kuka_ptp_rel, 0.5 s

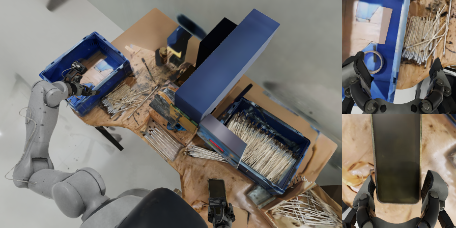R joints -12 -14 -22 -138 -36 26 33, 303 -160 72, 49 36 -79, 72 -68 14, 88. L joints 119 -45 -150 -91 23 -26 -65, 278 676 174, 63 7 -77, 18 -98 5, 108. Camera 180 28 1205, 25 23 -94, 69 -72 0

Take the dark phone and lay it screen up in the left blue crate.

R: PTP_REL {A1 -2.73, A2 -13.83, A3 4.02, A4 2.52, A5 -7.13, A6 1.38, A7 7.28}
R: GRIP(47.4)
L: PTP_REL {A1 1.90, A2 -4.72, A3 0.07, A4 -4.97, A5 -1.81, A6 -11.47, A7 3.31}
L: GRIP(108.3)
